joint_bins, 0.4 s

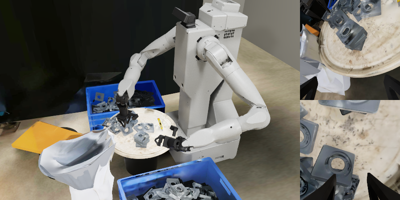R joints -50 -24 76 84 28 -16 81, 536 26 117, -6 6 -100, 76 65 -1, 42. L joints -29 53 5 -105 -2 -33 48, 383 319 162, 31 -81 -50, -83 3 -56, 89. Camera 881 1502 1352, -28 -78 -56, -94 34 0

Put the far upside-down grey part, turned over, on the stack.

119 120 130 114 122 163 123 123 128 128 128 128 128 128 128 253
